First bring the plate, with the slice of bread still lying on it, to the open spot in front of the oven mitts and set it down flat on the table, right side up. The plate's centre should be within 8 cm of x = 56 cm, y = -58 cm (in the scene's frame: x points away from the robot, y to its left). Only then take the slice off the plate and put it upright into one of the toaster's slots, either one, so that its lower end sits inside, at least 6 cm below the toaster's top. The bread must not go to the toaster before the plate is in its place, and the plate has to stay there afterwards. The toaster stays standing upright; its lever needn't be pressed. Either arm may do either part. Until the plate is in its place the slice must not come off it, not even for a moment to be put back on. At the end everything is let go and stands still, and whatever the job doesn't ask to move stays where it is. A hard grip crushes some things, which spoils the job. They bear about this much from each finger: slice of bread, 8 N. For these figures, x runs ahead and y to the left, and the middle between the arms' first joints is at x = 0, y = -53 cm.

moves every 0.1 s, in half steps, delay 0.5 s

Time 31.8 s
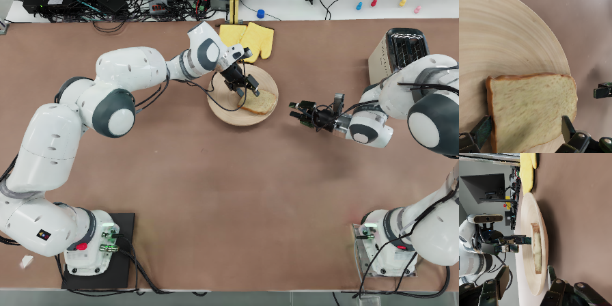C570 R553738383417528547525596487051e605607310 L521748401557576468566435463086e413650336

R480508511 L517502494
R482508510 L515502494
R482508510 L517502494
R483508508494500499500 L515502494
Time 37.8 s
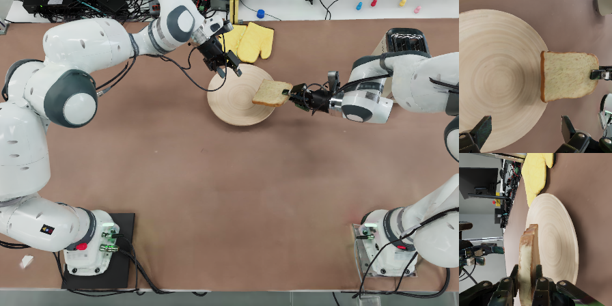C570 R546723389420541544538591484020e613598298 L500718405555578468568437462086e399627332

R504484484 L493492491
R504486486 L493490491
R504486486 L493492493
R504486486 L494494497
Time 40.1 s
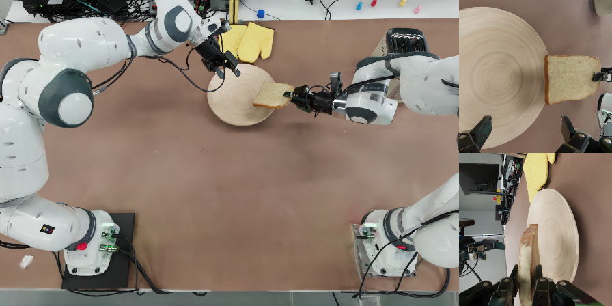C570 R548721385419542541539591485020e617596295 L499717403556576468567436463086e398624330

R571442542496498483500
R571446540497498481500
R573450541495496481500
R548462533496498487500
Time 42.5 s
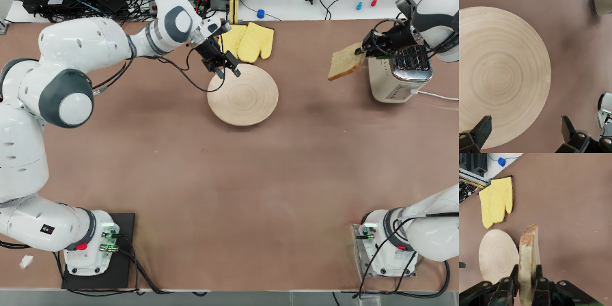C570 R607689407451584523583553484020e639591280 L499717403556577468567436463086e398624330

R560500545487496478500
R564500544485494476500
R576498547486494474500
R557500540487496480500
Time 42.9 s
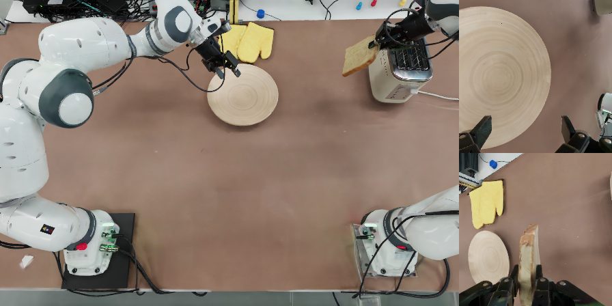C570 R618685410459589520589544486020e639591283 L499717403556577468567436463086e398624330

R563500543487496478500
R566500544485494476500
R578498548486492474500
R559502543487492480500
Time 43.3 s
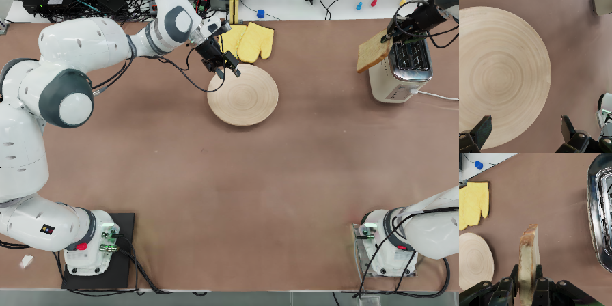C570 R627683414467593517592536487020e637592287 L499717403556577468567436463086e398624330

R562502545487490478500
R564502544487490476500
R566502544487488476500
R553504540489490480500
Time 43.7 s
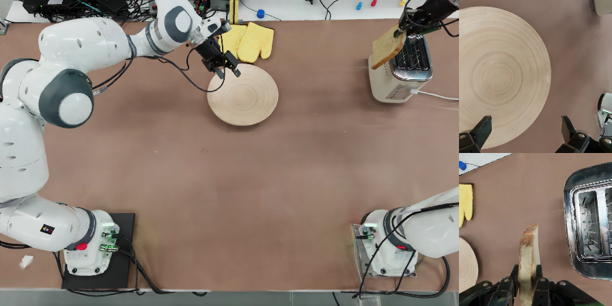C570 R639680418477597513596524487020e635593293 L499717403556577468567436463086e398624330

R545506537488490482500
R538508532488490484500
R532508529490490486500
R527508526490492488500
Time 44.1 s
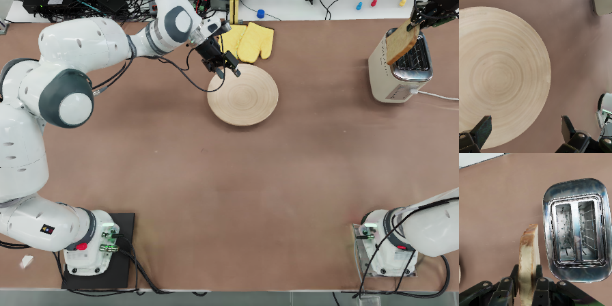C570 R650678422487599509598514488020e633596299 L499717403556577468567436463086e398624330

R523510523490492488500
R517512521489492490500
R515512520491492491500
R513514520491492493500
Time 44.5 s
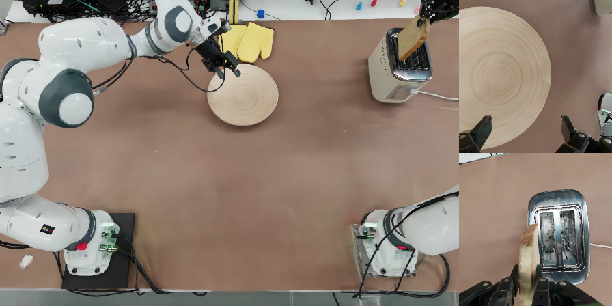C570 R656676425493599508599508489020e632597304 L499717403556577468567436463086e398624330

R516514518491492493500
R512514518491492493500
R508514515491492495500
R500516514491494495500
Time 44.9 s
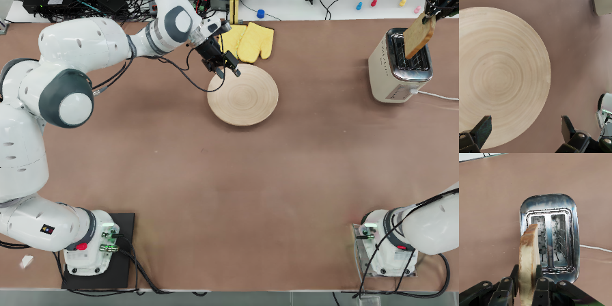C570 R660675427497600506599504490020e631599306 L499717403556577468567436463086e398624330

R498516514490494497500
R496518514492494497500
R496518512492494497500
R496518512492494497500
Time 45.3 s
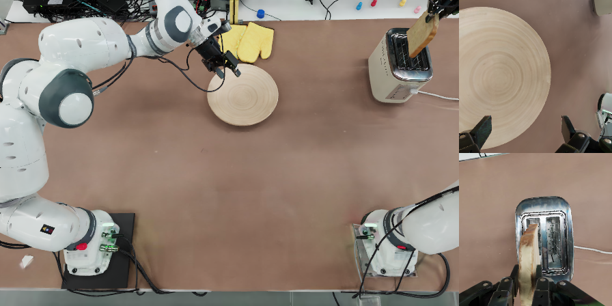C570 R662675428499600506600502491020e631600308 L499717403556577468567436463086e398624330

R496518512492494497500
R496518512492494497500
R496518512492494497500
R496518512492494497500
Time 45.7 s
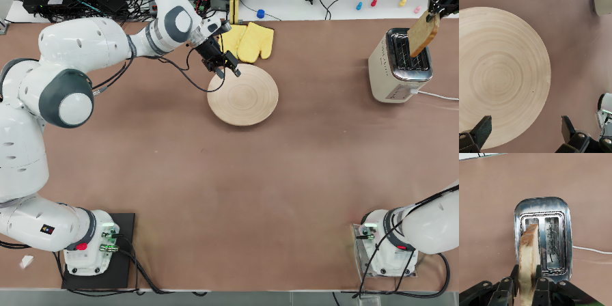C570 R663675428499600505600501491020e631600309 L499717403556577468567436463086e398624330

R496516512494496497500
R498512512
R497508508
R497502504
R496498499
R496496499
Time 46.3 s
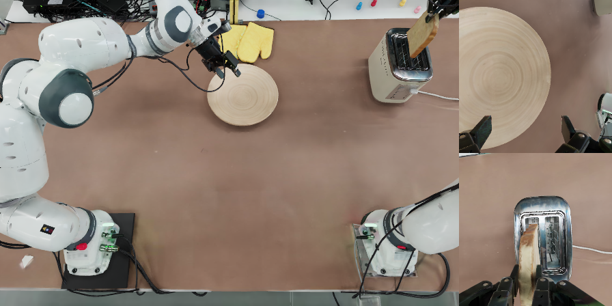C570 R662676428501600503600500493020e630601310 L499717403556577468567436463086e398624330

R496498499
R494498499
R494500499
R494500499
